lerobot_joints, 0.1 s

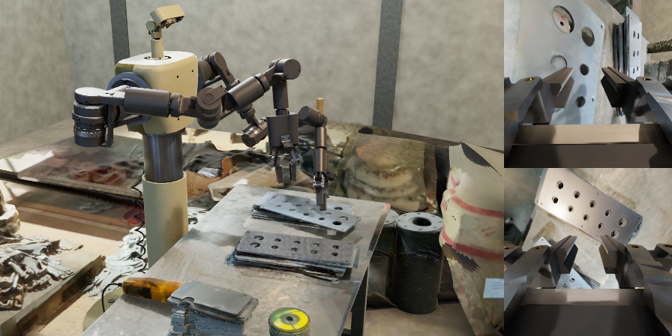R joints -8 111 48 -42 33 114 100, 472 -60 254, 13 -11 -99, -82 -57 -5, 31. L joints -118 -80 118 -87 -52 74 -29, 539 162 80, 21 -67 -71, -8 -73 67, 38. Camera 948 -1674 900, -32 88 -34, 94 34 0
{"right_j1.pos": -7.6, "right_j2.pos": 110.7, "right_j3.pos": 48.1, "right_j4.pos": -41.9, "right_j5.pos": 33.0, "right_j6.pos": 114.4, "right_j7.pos": 99.6, "right_grip.pos": 40, "left_j1.pos": -117.6, "left_j2.pos": -80.5, "left_j3.pos": 118.5, "left_j4.pos": -87.2, "left_j5.pos": -52.0, "left_j6.pos": 74.2, "left_j7.pos": -29.1, "left_grip.pos": 49}

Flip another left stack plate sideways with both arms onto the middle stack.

{"right_j1.pos": -8.2, "right_j2.pos": 110.3, "right_j3.pos": 47.8, "right_j4.pos": -42.6, "right_j5.pos": 33.2, "right_j6.pos": 114.7, "right_j7.pos": 99.7, "right_grip.pos": 42, "left_j1.pos": -117.5, "left_j2.pos": -80.5, "left_j3.pos": 118.5, "left_j4.pos": -87.1, "left_j5.pos": -52.0, "left_j6.pos": 74.1, "left_j7.pos": -28.9, "left_grip.pos": 52}
